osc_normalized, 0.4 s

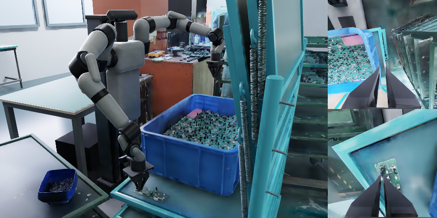R 340 -315 23, 1 2 -100, 24 97 2, 6. L 278 460 313, 1 4 -100, 6 100 4, 14. Camera 916 -975 666, -54 77 -34, 82 57 0

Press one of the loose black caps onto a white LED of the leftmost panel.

[-0.006, -0.004, -0.036, -0.002, -0.002, -0.003, 1.00, 0.000, 0.000, 0.000, 0.000, 0.000, 0.000, 0.70]
